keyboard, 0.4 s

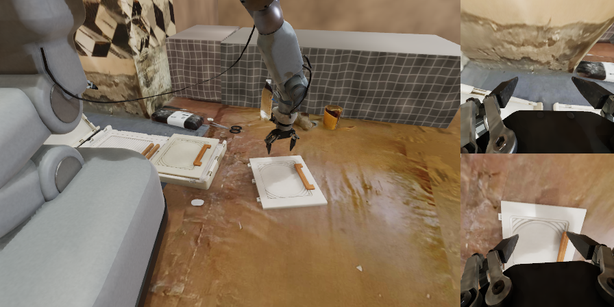R 207 586 833, -1 100 8, 97 -1 26, 97. L -696 427 1154, 12 57 81, 99 2 -16, 101. Camera 666, 0 58 81, 100 0 0

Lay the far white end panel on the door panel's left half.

R> d35 r11 s35 k2 e5 l3 x1
